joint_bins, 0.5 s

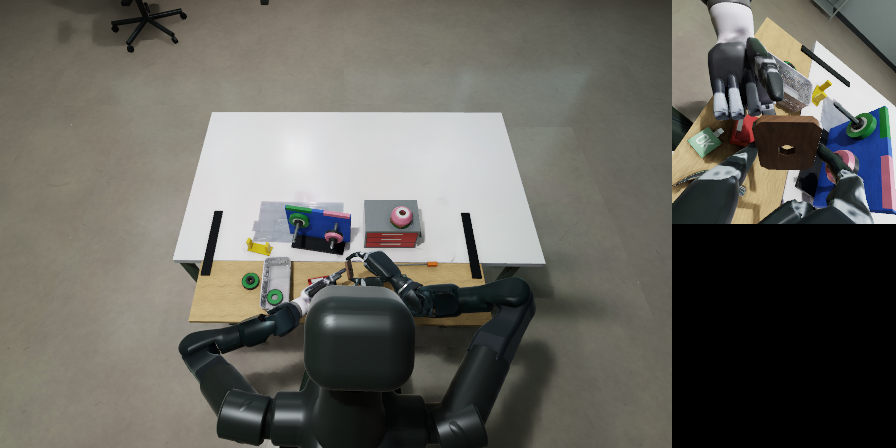R joints -78 -47 99 -23 36 11 -51, 420 5 200, 12 81 -57, 81 25 53, 52, tips 8 83 176, 8 153 189, -5 90 119, -23 94 124, -42 95 121. L joints -38 41 -55 -30 -110 -6 46, 413 36 183, 34 -81 47, 61 -20 -77, 85, tips -15 90 166, -15 196 166, 1 110 113, 22 112 112, 38 116 113. Camera -89 12 1257, 53 4 -85, 4 -100 -1

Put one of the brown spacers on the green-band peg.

128 128 128 128 128 128 128 6 128 128 128 128 128 128 128 128 128 128 128 128 128 128 128 125 118 134 129 129 132 138 250 128 128 128 128 128 128 128 128 128 128 128 128 128 128 128
